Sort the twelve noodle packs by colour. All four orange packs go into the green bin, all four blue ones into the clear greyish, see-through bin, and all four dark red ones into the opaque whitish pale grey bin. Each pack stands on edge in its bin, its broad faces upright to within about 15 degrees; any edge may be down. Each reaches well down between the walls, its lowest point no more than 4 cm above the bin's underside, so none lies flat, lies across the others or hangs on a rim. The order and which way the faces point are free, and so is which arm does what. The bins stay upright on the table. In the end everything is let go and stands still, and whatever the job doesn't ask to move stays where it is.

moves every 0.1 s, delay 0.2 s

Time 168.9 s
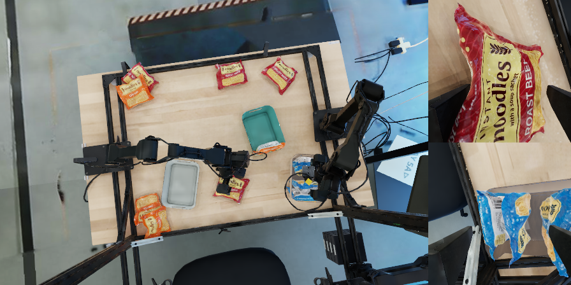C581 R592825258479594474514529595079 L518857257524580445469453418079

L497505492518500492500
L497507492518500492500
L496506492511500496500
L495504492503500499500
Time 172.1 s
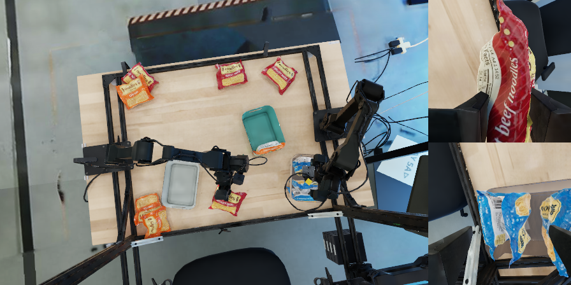C581 R592825258479594474514529595079 L514842245516564425477428434029

L501485500
L501484500
L501481499
L501481500
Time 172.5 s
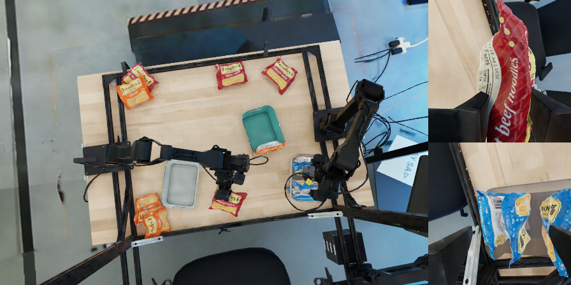C581 R592825258479594474514529595079 L514837245516564425477428434029

L501481500
L500481500
L500485500
L500485500
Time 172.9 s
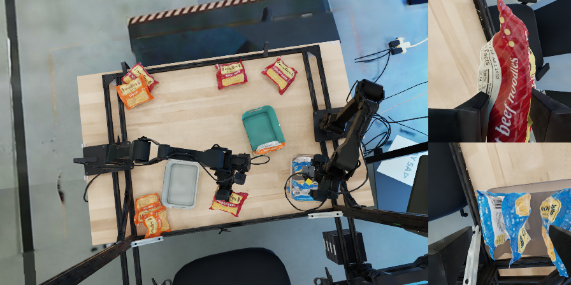C581 R592825258479594474514529595079 L514831245516564425477428434029

L501483500
L501481500
L500480499
L500481500
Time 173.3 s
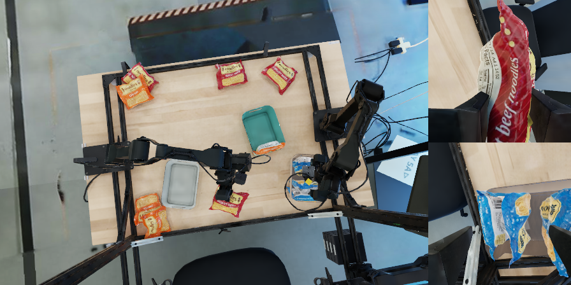C581 R592825258479594474514529595079 L514826245516564425477428434029

L500482500
L501485500
L501491500
L501496501
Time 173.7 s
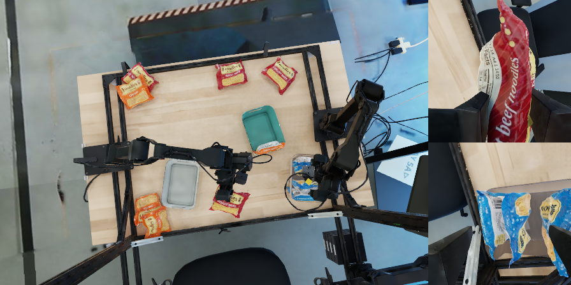C581 R592825258479594474514529595079 L514820245516564425477428434029

L500496499
L500497500
L500497500
L500497500
L499497500
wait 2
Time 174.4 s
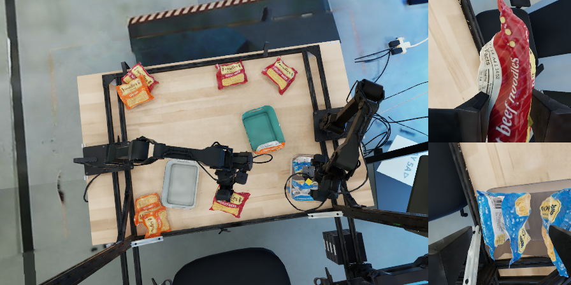C581 R592825258479594474514529595079 L515819245516564425477428434029

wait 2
L498499500
L492499501504499499490
L483499502509498498490
L474499504513498497490
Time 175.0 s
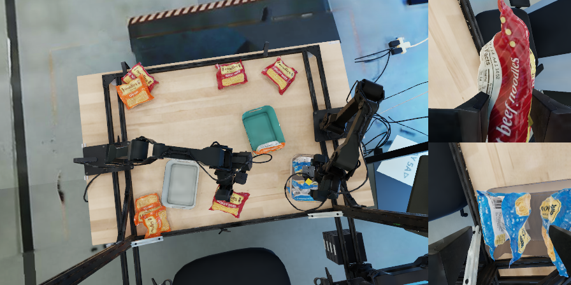C581 R592825258479594474514529595079 L514818245517564425477429434029

L467499507516498496490
L461501512519497495490
L455503517521496493490
L452506522521495492490
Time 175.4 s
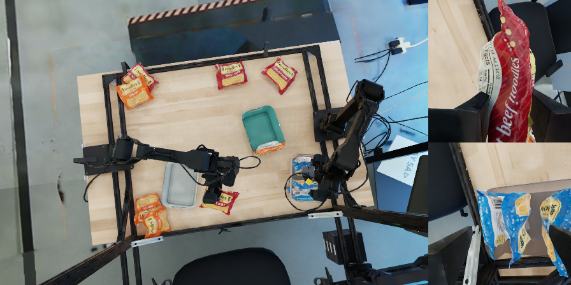C581 R592825258479594474514529595079 L503817247522576439475444421029

L451509526521495492490
L452511529521495492490
L455513531521495492490
L460513531519495492490
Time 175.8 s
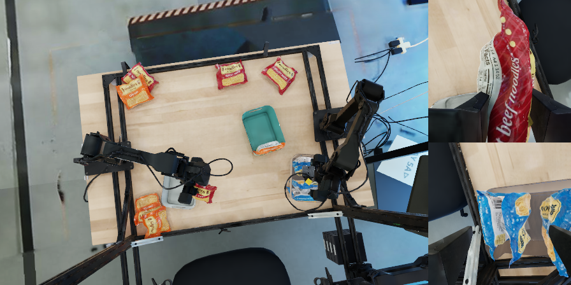C581 R592825258479594474514529595079 L483819256533588465474473407029

L466514530516495492490
L473513526513496493490
L480510520510497495490
L488505511506499497490
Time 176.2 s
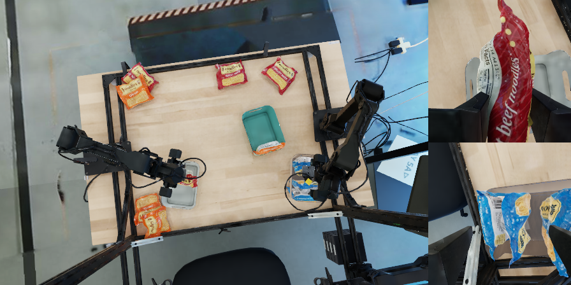C581 R592825258479594474514529595079 L468824268544589489478499402029

L495502505
hold
hold
hold
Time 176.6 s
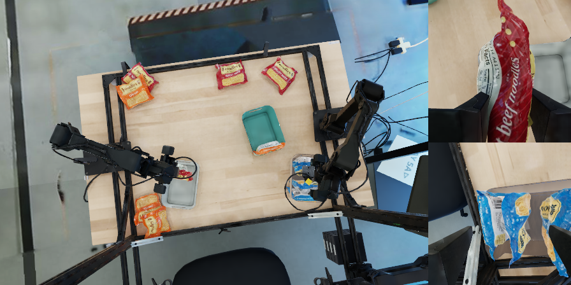C581 R592825258479594474514529595079 L463826272548588496480507402029

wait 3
L503506499498499499490
L505511498495499499490
L505514499494498499490
L504511499496499499490
L502512499497499499490
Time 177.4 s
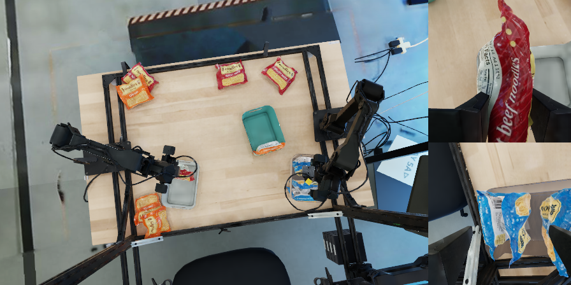C581 R592825258479594474514529595079 L465829272549587494481504402029

L501514499
L500515499497499499490
L500515500497499499490
L500511500
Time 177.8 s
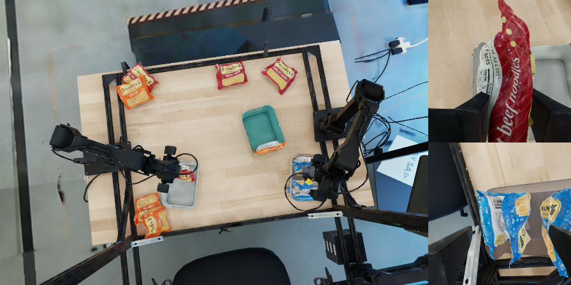C581 R592825258479594474514529595079 L465834272551586491483500402028

L500511500
L500514500499500500490
L500516500
L500514501
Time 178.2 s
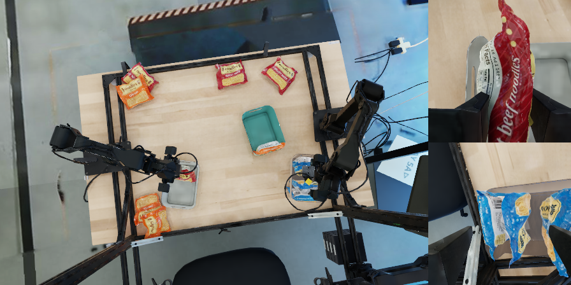C581 R592825258479594474514529595079 L465838272551585489483498401028

L500514501
L500514502
L500515503
L500510502
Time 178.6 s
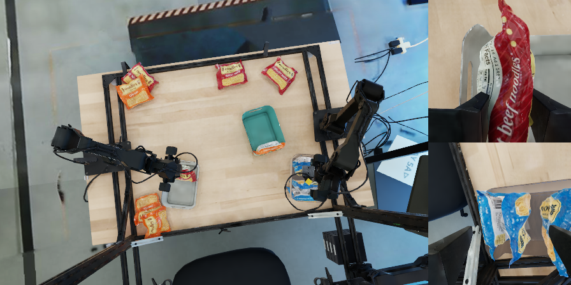C581 R592825258479594474514529595079 L465844272552585489484497401028

L500511503
L501512504
L500510504
L499512504
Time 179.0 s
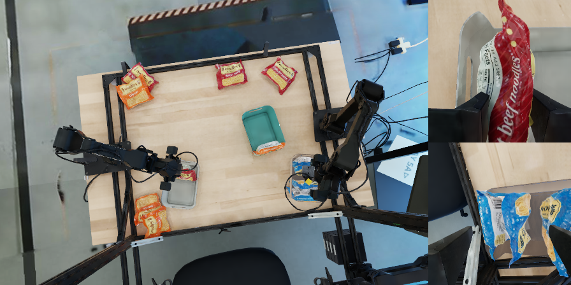C581 R592825258479594474514529595079 L466848273552585488483496401028

L497516504
L496513503
L495508502
L494507502500500503519
